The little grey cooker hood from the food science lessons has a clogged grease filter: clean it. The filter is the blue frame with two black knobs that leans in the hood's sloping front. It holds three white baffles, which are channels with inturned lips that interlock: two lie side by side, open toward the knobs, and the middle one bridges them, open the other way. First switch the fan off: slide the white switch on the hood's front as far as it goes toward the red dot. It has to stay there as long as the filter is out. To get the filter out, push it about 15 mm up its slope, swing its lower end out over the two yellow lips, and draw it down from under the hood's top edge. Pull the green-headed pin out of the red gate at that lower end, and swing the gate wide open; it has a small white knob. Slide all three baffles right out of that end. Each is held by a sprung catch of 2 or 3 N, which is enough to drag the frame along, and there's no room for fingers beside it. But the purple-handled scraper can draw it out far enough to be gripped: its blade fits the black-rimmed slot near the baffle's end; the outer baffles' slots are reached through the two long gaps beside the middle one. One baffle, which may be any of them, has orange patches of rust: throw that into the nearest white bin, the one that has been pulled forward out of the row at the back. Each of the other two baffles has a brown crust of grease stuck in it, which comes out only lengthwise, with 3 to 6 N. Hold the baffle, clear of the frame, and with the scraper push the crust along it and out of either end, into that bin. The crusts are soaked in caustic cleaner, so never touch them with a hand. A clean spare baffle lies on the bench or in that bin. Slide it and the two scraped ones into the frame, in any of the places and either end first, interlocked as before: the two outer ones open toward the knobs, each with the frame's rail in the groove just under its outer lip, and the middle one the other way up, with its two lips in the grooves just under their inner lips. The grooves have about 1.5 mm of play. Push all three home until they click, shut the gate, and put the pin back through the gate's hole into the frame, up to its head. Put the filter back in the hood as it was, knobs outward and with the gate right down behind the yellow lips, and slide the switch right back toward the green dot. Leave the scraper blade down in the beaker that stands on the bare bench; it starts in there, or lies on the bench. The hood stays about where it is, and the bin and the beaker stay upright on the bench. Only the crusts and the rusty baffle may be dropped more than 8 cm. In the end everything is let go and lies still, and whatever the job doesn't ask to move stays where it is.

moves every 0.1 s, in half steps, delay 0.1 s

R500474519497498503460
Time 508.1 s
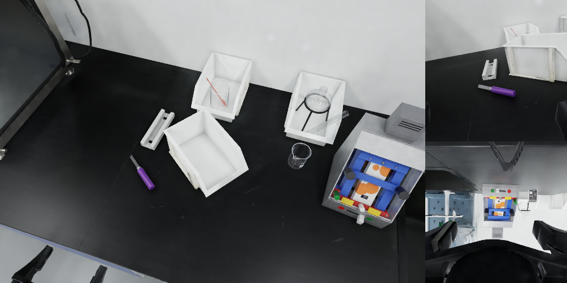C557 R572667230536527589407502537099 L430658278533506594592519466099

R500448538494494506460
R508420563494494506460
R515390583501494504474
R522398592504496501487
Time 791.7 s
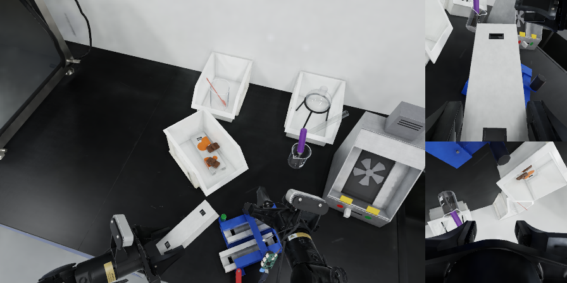C557 R537657312489551585406467507049 L479667286587529541549464421047

R535542459468472473500 L475586464519522544490
R528540453469470477500 L472584461519522544490
R523538450468468481500 L472582459520524542490
R519536443469464483500 L468582456518526542490
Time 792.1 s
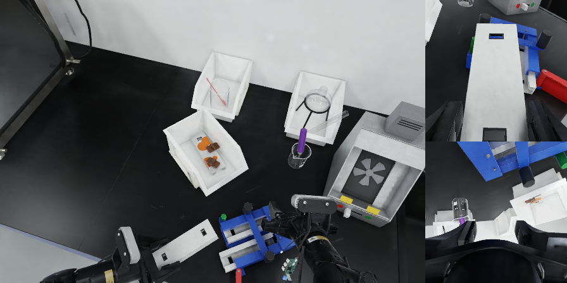C557 R543661306486562577401483496049 L477675282585539535544482412047

R514534441470462485500 L468580454518528540490
R506532437471460489500 L474562466510518530490
R502532436472458492500 L480544479503510520490
R494532437474456498500 L484532489496502512490
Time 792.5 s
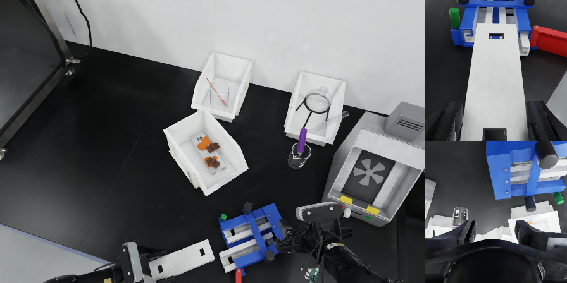C557 R548663298482573566403497476049 L474683277583548529533500406047

R487532437475454502500 L486528490493500511490
R478532440478454505500 L486528490492498509490
R470534442480452509500 L486526490492498509490
R463534447483450512500 L489522491494498508490
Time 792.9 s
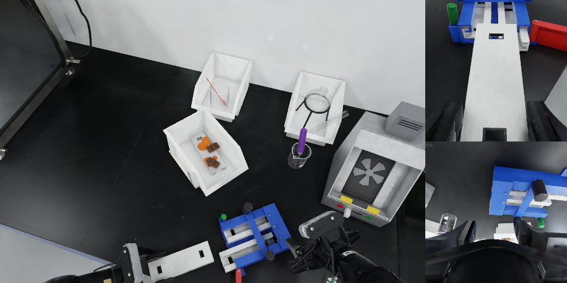C557 R550666290474579555412503453049 L473684276582550528533500405047

R458538451484450516500 L492514496497500505490
R451542455485448520500 L497508497
R449546460487452523500 L499504498
R451538466485464526500
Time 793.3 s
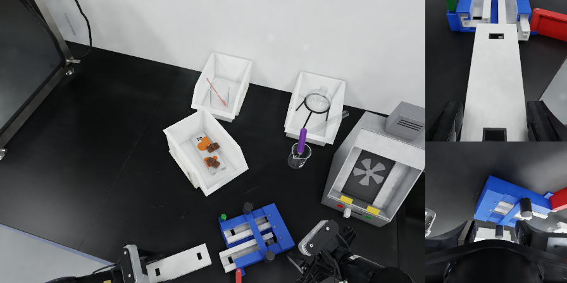C557 R549668285464581547427507432049 L472686276580553528533499406047

R449534468486468528500
R449532468487470530500
R448530469489470531500
R450524470487476532500
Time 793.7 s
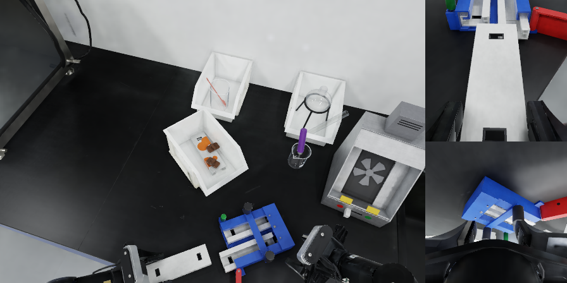C557 R548671284456580542439509421049 L472686276580553528533499406047

R448524469487474532500
R446524465490470533500
R444524466492468534500
R447518467489476535500
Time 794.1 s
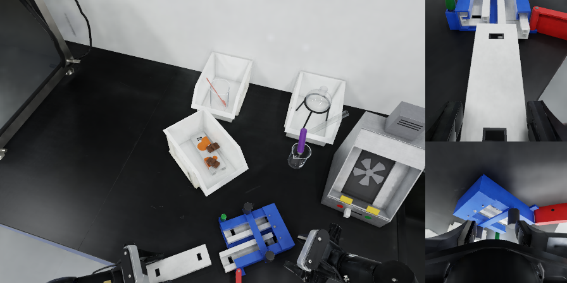C557 R546673283450578539450512414049 L472687275580553528533499406047

R449514468484484535500
R453510467482492534500
R454508469481494532500
R454506469479494532500
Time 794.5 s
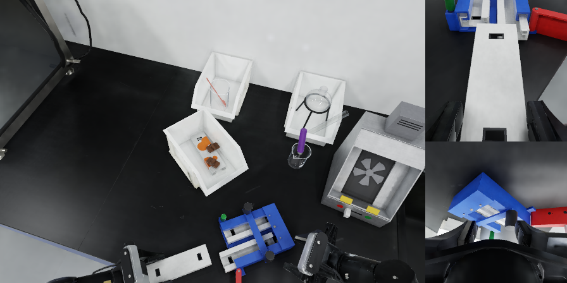C557 R546675283447576538456513411049 L472686275580553527533499406047

R454506469479494532500
R459504472482494529500
R467498477486496521500
R475494483491496516500
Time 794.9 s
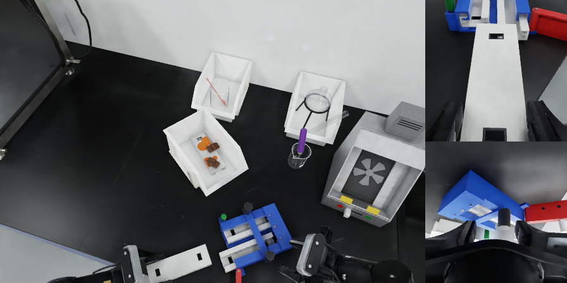C557 R542676281441573533455505411049 L472686275580553527533499406047

R483494487495496510500
R489496491496496506500
R496498495
R499500496
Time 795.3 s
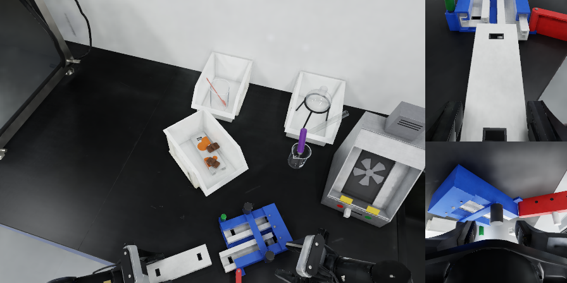C557 R540675279436571530457499410049 L472686275580553527533499406047

hold
hold
hold
R488514508 L508510506
R478524511 L516520509
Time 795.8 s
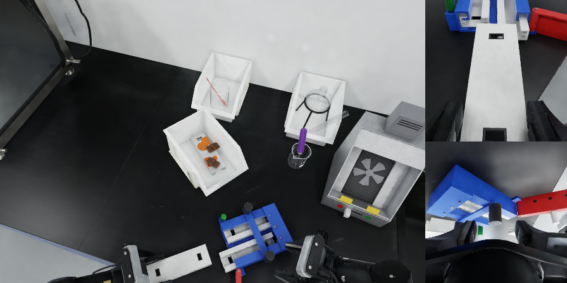C557 R540675279436571530457498410049 L472687275580553527533499406047

R473530515 L519522513
R474528517 L519514513
R480524515 L515502512
R483522512 L511496509
